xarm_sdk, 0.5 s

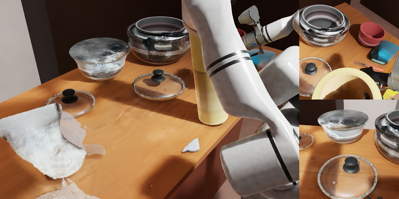R 430 -315 160, 78 22 -58, 27 -96 0, 13. L 342 -170 389, 35 -56 -75, -70 -69 19, 16. Camera -81 572 630, 57 -61 -55, -73 -68 0
right.set_servo_cartesian([429.9, -315.2, 159.5, -179.6, -54.5, 15.4])
right.set_gripper_position(178)
left.set_servo_cartesian([341.6, -170.4, 389.1, 165.7, -39.2, -36.1])
left.set_gripper_position(221)

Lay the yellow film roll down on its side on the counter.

right.set_gripper_position(161)
left.set_servo_cartesian([382.7, -117.1, 386.5, 154.1, -37.3, -16.3])
left.set_gripper_position(0)
